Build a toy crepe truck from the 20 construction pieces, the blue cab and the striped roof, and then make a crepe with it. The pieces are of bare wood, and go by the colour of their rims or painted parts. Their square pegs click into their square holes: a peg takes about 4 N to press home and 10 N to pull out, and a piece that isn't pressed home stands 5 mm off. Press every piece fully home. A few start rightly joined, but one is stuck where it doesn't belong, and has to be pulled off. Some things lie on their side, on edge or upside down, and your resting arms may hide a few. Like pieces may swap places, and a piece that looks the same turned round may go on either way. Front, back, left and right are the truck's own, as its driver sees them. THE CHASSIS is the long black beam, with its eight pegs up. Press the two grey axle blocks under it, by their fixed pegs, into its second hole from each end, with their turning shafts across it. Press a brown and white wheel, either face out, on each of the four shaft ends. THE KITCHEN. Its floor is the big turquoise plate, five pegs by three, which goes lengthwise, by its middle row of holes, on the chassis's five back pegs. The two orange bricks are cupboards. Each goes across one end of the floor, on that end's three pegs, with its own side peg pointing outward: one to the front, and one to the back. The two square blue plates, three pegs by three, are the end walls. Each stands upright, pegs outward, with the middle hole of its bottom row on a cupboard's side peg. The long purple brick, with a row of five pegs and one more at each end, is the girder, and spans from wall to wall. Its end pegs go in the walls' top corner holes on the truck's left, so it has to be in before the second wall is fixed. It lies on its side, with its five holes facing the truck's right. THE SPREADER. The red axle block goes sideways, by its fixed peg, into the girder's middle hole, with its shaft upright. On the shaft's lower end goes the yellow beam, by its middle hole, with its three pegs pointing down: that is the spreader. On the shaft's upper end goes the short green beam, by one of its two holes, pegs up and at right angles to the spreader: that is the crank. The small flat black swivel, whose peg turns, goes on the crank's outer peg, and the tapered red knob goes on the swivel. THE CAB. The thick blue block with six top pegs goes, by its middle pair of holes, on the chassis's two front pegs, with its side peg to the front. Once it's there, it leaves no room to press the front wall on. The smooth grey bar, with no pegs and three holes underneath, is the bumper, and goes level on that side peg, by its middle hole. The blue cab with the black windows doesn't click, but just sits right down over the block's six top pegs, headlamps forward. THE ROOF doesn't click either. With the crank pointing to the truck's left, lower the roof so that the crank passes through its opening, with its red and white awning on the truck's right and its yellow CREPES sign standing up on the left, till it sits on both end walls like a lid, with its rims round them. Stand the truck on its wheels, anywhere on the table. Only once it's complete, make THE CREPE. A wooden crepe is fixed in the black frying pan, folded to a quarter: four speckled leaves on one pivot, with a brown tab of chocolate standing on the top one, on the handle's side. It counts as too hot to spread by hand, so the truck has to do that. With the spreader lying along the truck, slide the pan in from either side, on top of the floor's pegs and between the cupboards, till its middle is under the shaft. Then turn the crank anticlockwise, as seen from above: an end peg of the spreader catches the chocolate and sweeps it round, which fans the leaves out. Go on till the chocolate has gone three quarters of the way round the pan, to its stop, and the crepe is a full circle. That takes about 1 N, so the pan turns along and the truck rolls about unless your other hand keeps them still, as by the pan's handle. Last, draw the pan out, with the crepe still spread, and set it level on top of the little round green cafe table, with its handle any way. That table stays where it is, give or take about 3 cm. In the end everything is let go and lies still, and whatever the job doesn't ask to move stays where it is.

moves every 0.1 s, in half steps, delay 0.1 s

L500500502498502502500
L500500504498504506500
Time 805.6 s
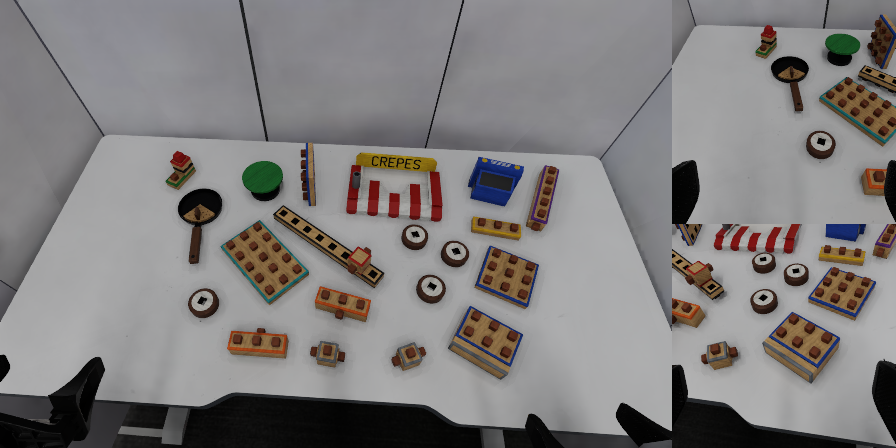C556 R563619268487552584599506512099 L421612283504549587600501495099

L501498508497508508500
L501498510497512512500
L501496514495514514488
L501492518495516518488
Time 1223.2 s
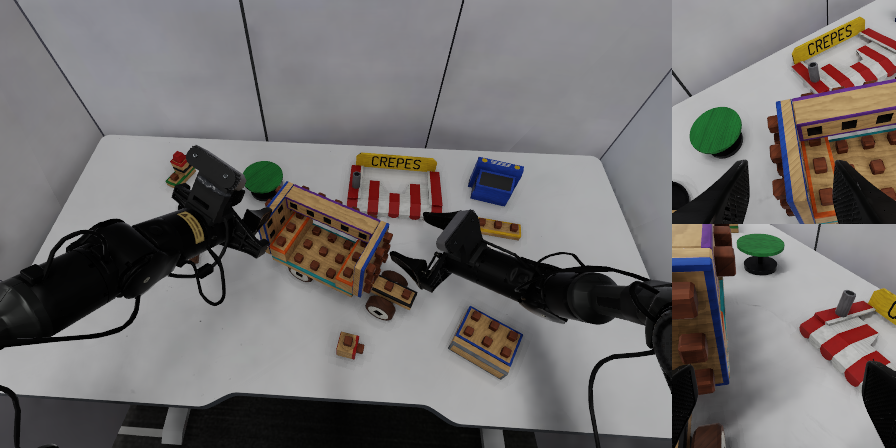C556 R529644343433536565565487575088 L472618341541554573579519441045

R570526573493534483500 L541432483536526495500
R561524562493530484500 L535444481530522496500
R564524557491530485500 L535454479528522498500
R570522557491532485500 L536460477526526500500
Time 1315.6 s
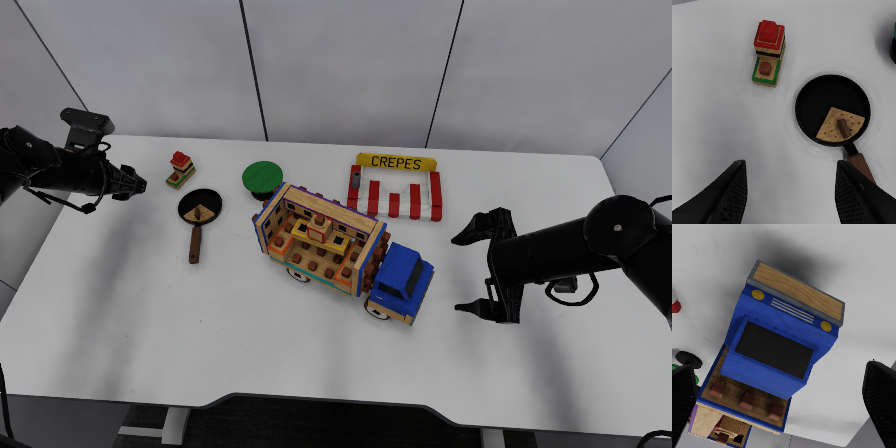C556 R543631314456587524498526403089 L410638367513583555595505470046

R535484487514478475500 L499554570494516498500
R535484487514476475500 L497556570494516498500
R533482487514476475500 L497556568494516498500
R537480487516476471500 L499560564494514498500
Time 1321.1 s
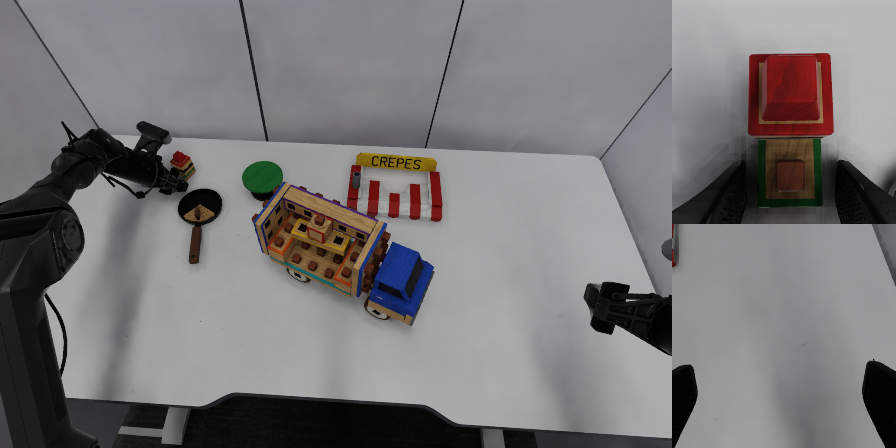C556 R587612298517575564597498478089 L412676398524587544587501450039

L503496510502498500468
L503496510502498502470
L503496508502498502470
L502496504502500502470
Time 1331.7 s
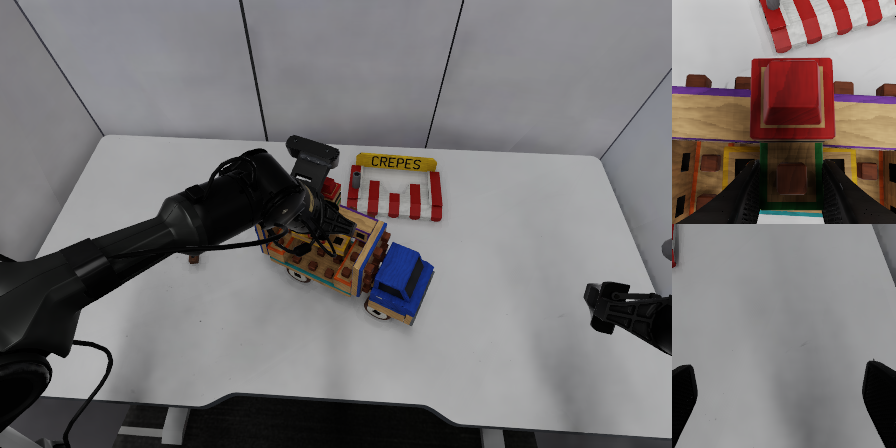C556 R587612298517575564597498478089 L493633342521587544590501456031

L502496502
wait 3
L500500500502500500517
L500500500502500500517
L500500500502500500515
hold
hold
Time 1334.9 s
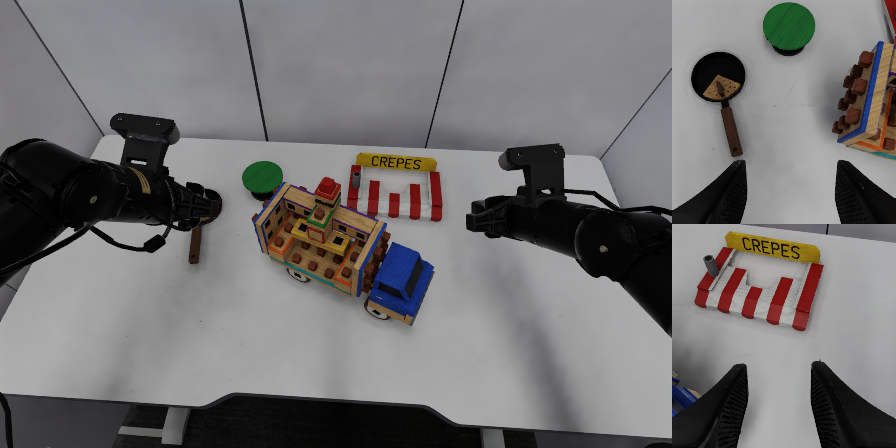C556 R552619339481568571598505521033 L447615336511583555598501479047

R443534564504480504500 L423496468506486500500
R443534566506480504500 L425496466506486500500
R445532566506480504500 L427498463506486500500
R447536566506480502500 L435500463506486500500
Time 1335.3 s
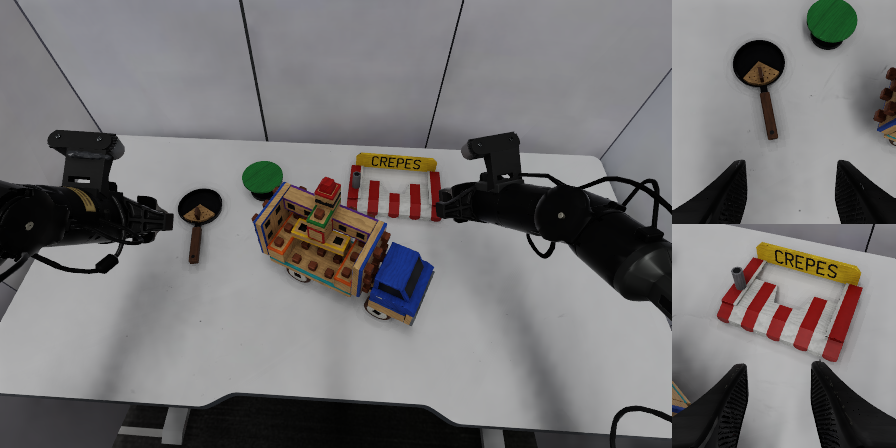C556 R542624350471566569594506533033 L433614330505581558599502488047

R449540566506482502500 L443502462506486500500
R451542564506484502500 L447504462506486500500
R452548562504484502500 L455504467506488500500
R454552562504484502500 L464504471504490500500
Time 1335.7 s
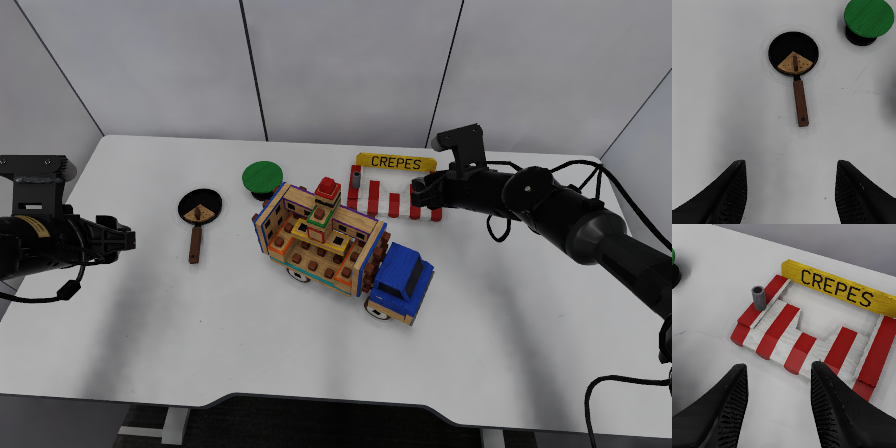C556 R534630360463563568590507542033 L422614324500579561600503497047

R456554559504484500500 L470504474504492500500
R456558555502482500500 L474504476504492500500
R454560552502482502500 L478506478504494500500
R453562546502482502500 L481504481504494500500
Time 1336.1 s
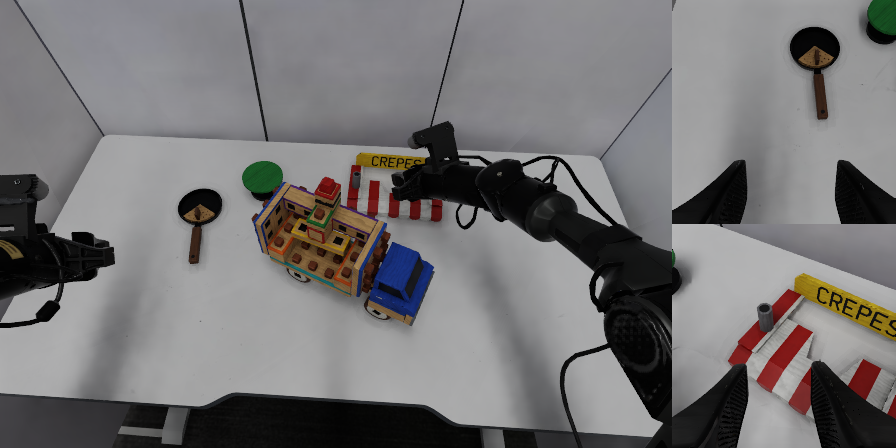C556 R527638371458561567587506550033 L416614319496578563600503502047

R451564542502482504500 L483504483504494500500
R449564538502482504500 L485504485
R456554529502484504500 L489504489502496500500
R462546523500486504500 L496502494
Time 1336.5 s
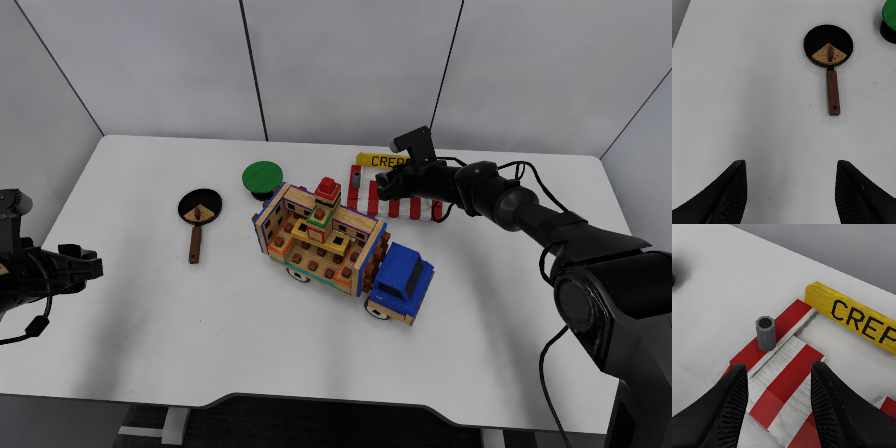C556 R521648379453559565583505556033 L413615315493577564600504506047

R467540519500488504500
R469534516500490504500
R473530512500490502500
R475526508500492502500
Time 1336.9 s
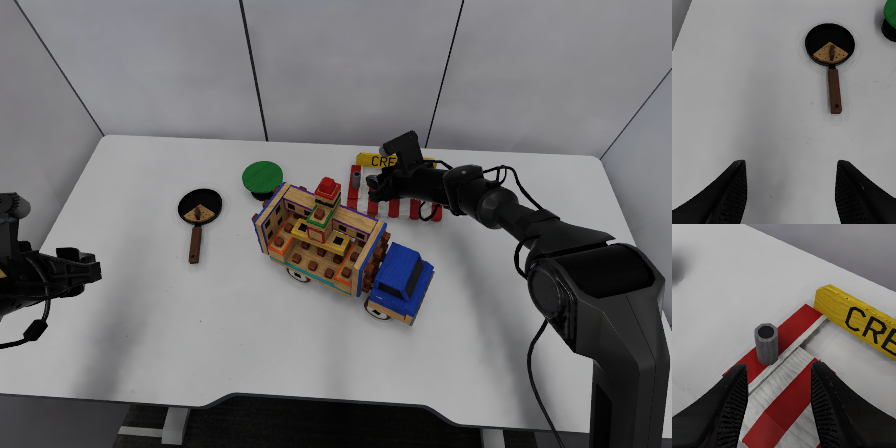C556 R517654383450558564581505559033 L413615315493576564600504506047

R476522506498492502500
R478518504498494502500
R480518501498494502500
R482518501498494502500
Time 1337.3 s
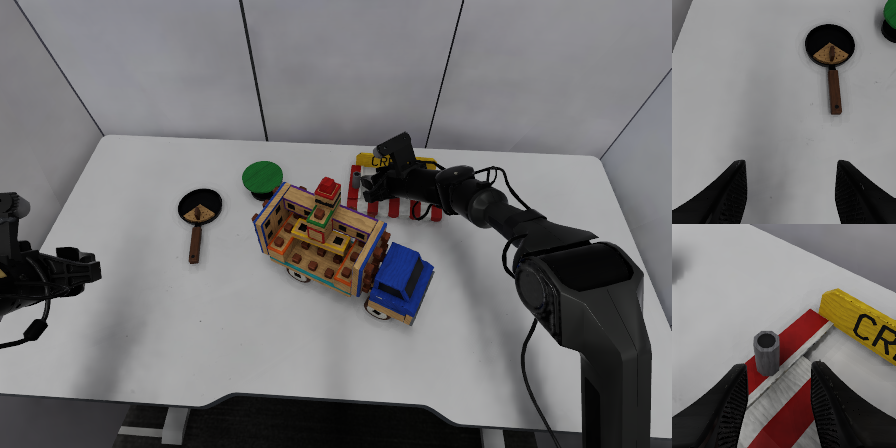C556 R515657386448557564579504561033 L413615315493576564600504506047

R482520501
R484516499
R488512495
R489508493
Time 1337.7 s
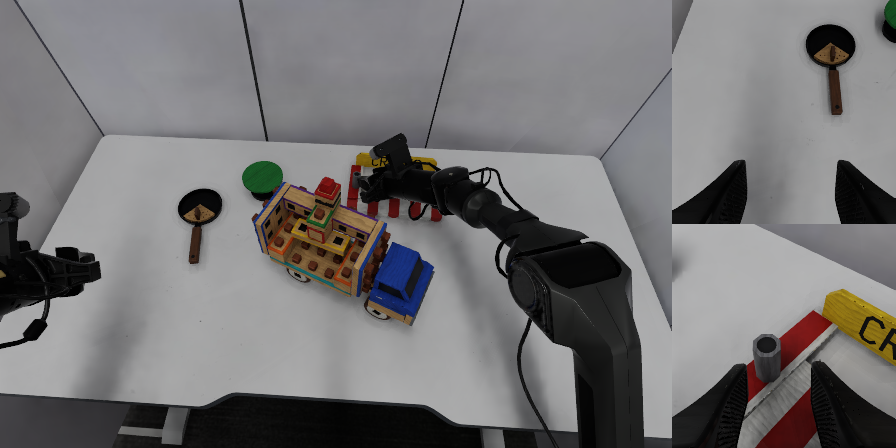C556 R513659387448557564579504561033 L413615315493576564600504506047

R491506493
R491506493
R491506493
R492506495
R494504496
R498502498
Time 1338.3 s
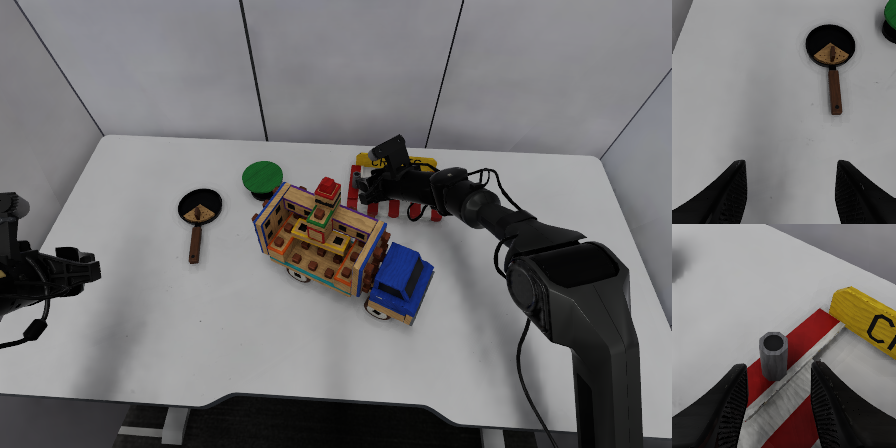C556 R512660386447557562578505562033 L413615315493576564600504506047

hold
hold
hold
R491508509
R483516517498500500500
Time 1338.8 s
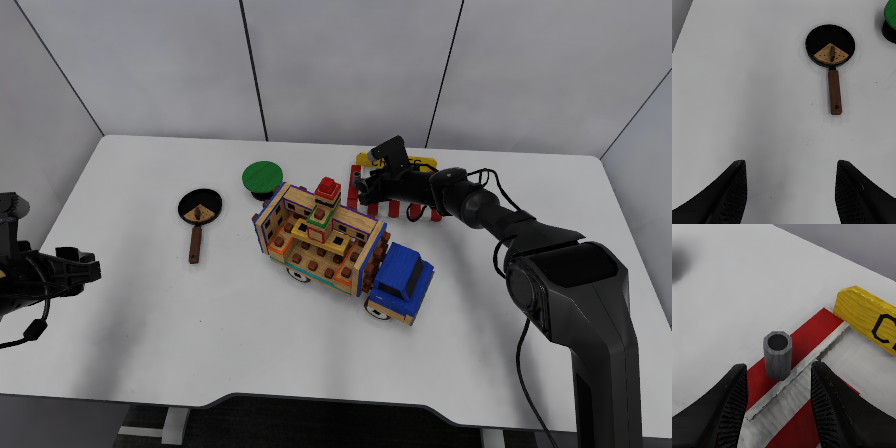C556 R512660386446557562578506562033 L413615315493576564600504506047

R479520520
R483520515496500500500
R487516511
R489512511
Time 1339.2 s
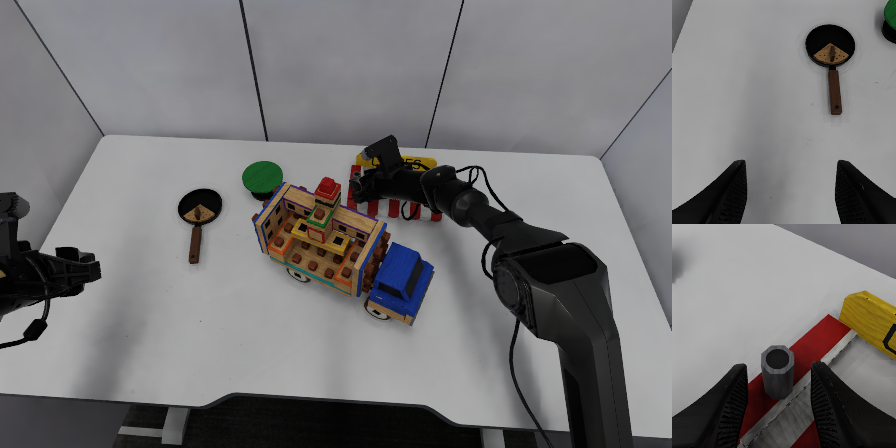C556 R509663389446558561578507562033 L413615315493576564600504506047

R491510511
R491510511
R489510511
R491510511
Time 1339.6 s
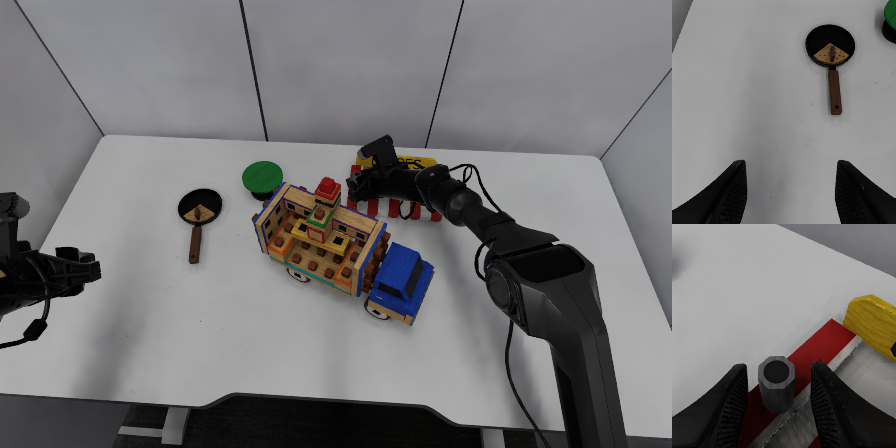C556 R508665391446558561578507562033 L413615315493576564600504506047

R492508507500500498467
R496504502500500498467
R500502500500500500482
R500500502500500500484
